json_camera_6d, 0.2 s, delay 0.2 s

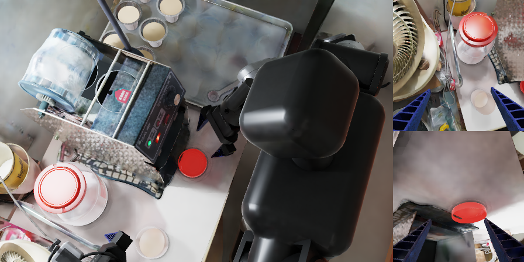R 31 34 1209, -40 48 78, 46 84 -28, 93. L -229 274 865, -49 -9 87, 58 -77 25, 103. Camera 1221, 0 -30 -95
{"right": {"position": [0.031, 0.034, 1.209], "rotation": [0.794, -0.247, 0.556, 0.460, 0.841, -0.284], "gripper": 0.093}, "left": {"position": [-0.229, 0.274, 0.865], "rotation": [-0.650, -0.627, -0.429, 0.583, -0.774, 0.246], "gripper": 0.103}}

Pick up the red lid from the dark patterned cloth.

{"right": {"position": [0.017, 0.057, 1.205], "rotation": [0.791, -0.246, 0.560, 0.460, 0.843, -0.279], "gripper": 0.103}, "left": {"position": [-0.229, 0.274, 0.865], "rotation": [-0.650, -0.627, -0.429, 0.583, -0.774, 0.246], "gripper": 0.103}}
